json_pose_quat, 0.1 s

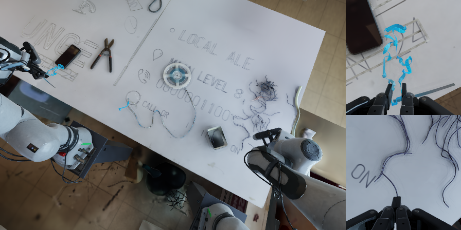R 379 -454 71, 0 -1 -100, 65 -76 1, 3. L 226 782 82, 9 -5 -99, -47 -88 1, 19. Camera 169 -73 943, 21 11 -97, 46 -89 0
{"right": {"position": [0.379, -0.454, 0.071], "rotation": [0.005, 0.937, 0.349, 0.000], "gripper": 0.003}, "left": {"position": [0.226, 0.782, 0.082], "rotation": [0.016, 0.969, -0.241, 0.048], "gripper": 0.019}}

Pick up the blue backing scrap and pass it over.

{"right": {"position": [0.380, -0.421, 0.075], "rotation": [0.002, 0.934, 0.357, 0.001], "gripper": 0.000}, "left": {"position": [0.239, 0.751, 0.084], "rotation": [0.015, 0.969, -0.241, 0.048], "gripper": 0.000}}
